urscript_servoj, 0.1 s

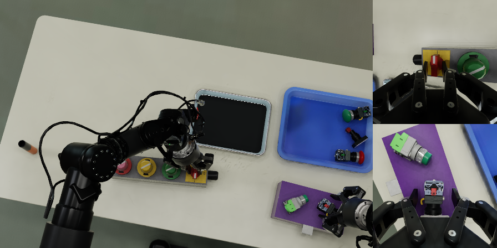R joints 80 -64 -35 85 56 -4 -35, 300 -357 86, 14 31 -94, 91 -41 0, 63. L joints -94 0 36 -57 -19 -39 36, 335 21 97, -19 -27 -95, -8 96 -25, 29. Camera 135 9 1374, 25 4 -97, 18 -98 0
servoj([1.4019, -1.1206, -0.6106, 1.4771, 0.9743, -0.0659, -0.6161]) # right
rq_move(72) # right
servoj([-1.6471, -0.0087, 0.6223, -1.0018, -0.3333, -0.6817, 0.6201]) # left
rq_move(169) # left

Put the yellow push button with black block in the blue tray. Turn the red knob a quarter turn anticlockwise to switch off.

servoj([1.4194, -1.1108, -0.6496, 1.4769, 0.9913, -0.0488, -0.6004]) # right
rq_move(189) # right
servoj([-1.6499, -0.0087, 0.6239, -1.0149, -0.3256, -0.6660, 0.6101]) # left
rq_move(220) # left
